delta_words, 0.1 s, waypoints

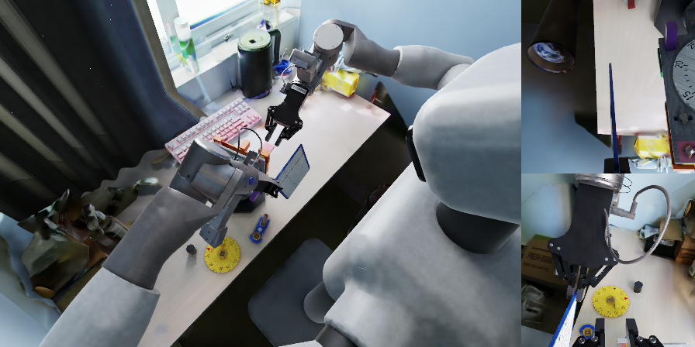R 32 490 392, -48 42 -77, -86 -6 51, 18. L 33 542 304, 43 81 41, -76 7 65, 4. Camera 798, 0 85 52, 100 0 0

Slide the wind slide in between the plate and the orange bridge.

R right 12 down 4 near 31 tipaway 8 cw 2 tipright 12 close 1 L left 1 close 4
